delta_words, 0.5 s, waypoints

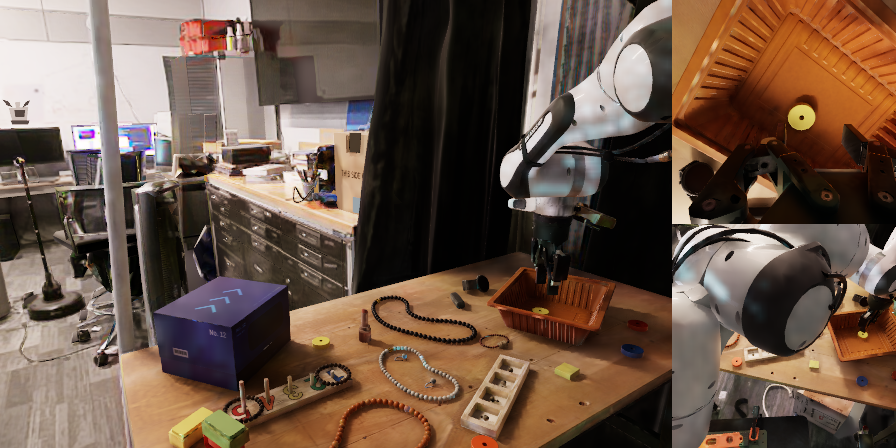R 457 390 918, 3 100 1, -4 1 -100, 55. Camera 466, -1 25 97, 100 3 0

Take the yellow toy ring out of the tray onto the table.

R left 5 down 59 away 6 tipnear 1 tipleft 1 close 1
